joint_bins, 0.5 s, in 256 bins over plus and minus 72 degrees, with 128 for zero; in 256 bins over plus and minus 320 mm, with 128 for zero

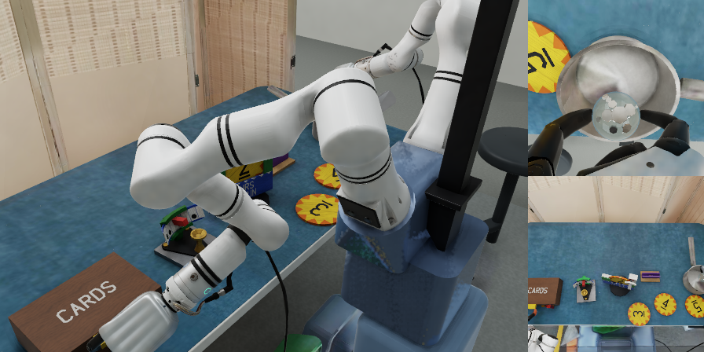R joints 41 -58 -5 -83 -40 41 -33, 436 -516 115, 2 -17 -99, 100 5 1, 53, tips 1 88 130, -11 133 158, -18 81 95, -35 85 84, -51 84 72. L joints -51 -88 5 -112 -34 104 -36, 274 457 84, 76 0 -65, 0 100 0, 59, tips 3 83 135, 20 132 160, 26 76 99, 42 76 86, 54 81 69. Camera -267 719 762, 53 -65 -55, -77 -63 0

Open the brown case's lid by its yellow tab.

126 122 128 134 126 129 129 10 128 128 128 128 128 128 128 128 128 128 128 128 128 128 128 127 126 127 136 127 123 132 161 128 128 128 128 128 128 128 128 128 128 128 128 128 128 128
